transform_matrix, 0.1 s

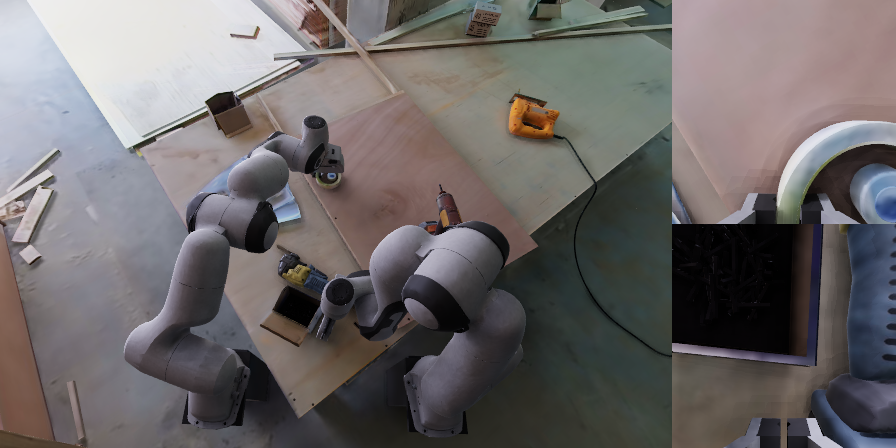R 189 -11 54, 6 5 -100, 94 -35 4, 3. L 698 68 80, -1 -1 -100, 0 -100 1, 11. Camera -93 -6 1224, 45 0 -89, 3 -100 2
right matrix: 0.343 0.937 0.065 0.189 0.937 -0.346 0.050 -0.011 0.069 0.044 -0.997 0.054; gripper: 0.003
left matrix: 1.000 0.001 -0.007 0.698 0.001 -1.000 -0.005 0.068 -0.007 0.005 -1.000 0.080; gripper: 0.011

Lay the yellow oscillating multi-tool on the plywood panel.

right matrix: 0.335 0.941 0.034 0.197 0.941 -0.337 0.041 -0.019 0.050 0.019 -0.999 0.053; gripper: 0.005
left matrix: 1.000 0.003 -0.005 0.701 0.003 -1.000 -0.003 0.067 -0.005 0.003 -1.000 0.076; gripper: 0.000
